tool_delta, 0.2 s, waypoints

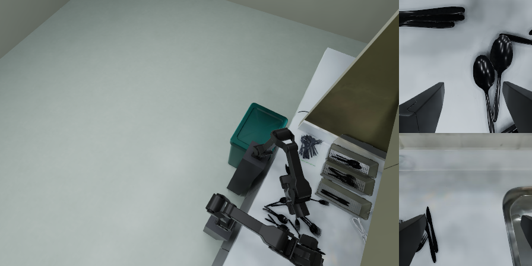R 425 981 -103, 66 63 -41, -53 0 -85, 85. L 465 1166 205, 23 97 12, 16 8 -98, 51. Camera 1263, 0 90 44, 100 0 0

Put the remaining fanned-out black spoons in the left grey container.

R501500500500500500500 L435523521497499488501
